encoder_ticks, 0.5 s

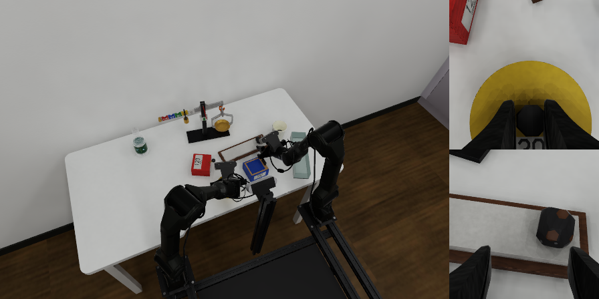R joints 14 100 -23 9 -38 -9, 356 -244 72, 80 9 -60, 15 -99 6, 48. L joints -64 105 -55 58 34 -96, 245 -12 87, 56 -16 -81, -29 -96 -1, 18. Camera -316 243 1181, 53 -23 -81, -40 -92 0
2212,3191,1782,2148,1621,1947,48,1316,3242,1417,2713,2434,953,18

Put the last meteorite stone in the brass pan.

2175,3257,1780,2121,1512,2004,46,1320,3256,1414,2728,2423,937,4
